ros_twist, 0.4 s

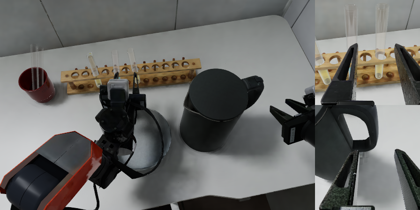R 307 -278 212, 83 21 -52, 24 -97 0, 36. L 467 57 162, 98 -17 -5, -17 -99 1, 39. Camera 88 33 756, 43 -7 -90, -15 -99 0

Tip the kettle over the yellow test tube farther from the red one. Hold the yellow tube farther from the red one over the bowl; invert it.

right_twist: {linear: {x: 0.000, y: 0.000, z: 0.000}, angular: {x: 0.00, y: 0.00, z: 0.00}}
right_gripper: {position: 0.036}
left_twist: {linear: {x: 0.019, y: -0.022, z: -0.008}, angular: {x: 0.00, y: -0.03, z: 0.00}}
left_gripper: {position: 0.038}
